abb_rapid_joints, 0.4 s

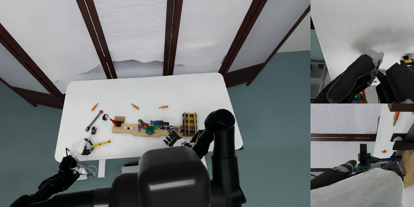R joints 108 -6 -56 123 128 29 32, 362 -83 128, 92 39 -2, -1 -2 -100, 21, tips -18 141 185, -14 179 189, -25 143 149, -46 148 144, -68 151 138. L joints 9 68 -48 -101 81 22 10, 312 376 30, 22 -66 -72, 95 30 1, 14, tips 45 122 189, 45 179 195, 49 130 149, 69 135 140, 89 138 130. Camera -7 12 1143, 47 -3 -88, -7 -100 0
T_ROB_R: MoveAbsJ [108.0,-6.2,-56.0,122.8,128.1,29.2,32.1], vmax, fine, tool0;
T_ROB_R: g_MoveTo 21.1;
T_ROB_R: Set_thumb [-18.0,141.3,184.7];
T_ROB_R: Set_index [-13.6,179.2,188.7];
T_ROB_R: Set_middle [-25.0,142.7,149.4];
T_ROB_R: Set_ring [-46.4,147.6,143.6];
T_ROB_R: Set_little [-67.7,150.8,138.2];
T_ROB_L: MoveAbsJ [9.3,68.2,-48.2,-101.3,80.8,22.2,10.3], vmax, fine, tool0;
T_ROB_L: g_MoveTo 14.4;
T_ROB_L: Set_thumb [44.5,122.2,188.8];
T_ROB_L: Set_index [45.5,178.6,194.6];
T_ROB_L: Set_middle [49.4,130.4,148.5];
T_ROB_L: Set_ring [69.4,134.5,140.3];
T_ROB_L: Set_little [89.4,138.0,129.5];

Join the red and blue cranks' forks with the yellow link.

T_ROB_R: g_MoveTo 28.0;
T_ROB_R: Set_thumb [-17.9,141.9,184.4];
T_ROB_R: Set_index [-13.7,178.7,188.6];
T_ROB_R: Set_middle [-25.0,142.7,149.3];
T_ROB_L: MoveAbsJ [8.5,65.4,-47.3,-98.8,82.4,22.0,9.6], vmax, fine, tool0;
T_ROB_L: g_MoveTo 0.0;
T_ROB_L: Set_index [45.5,178.5,194.6];
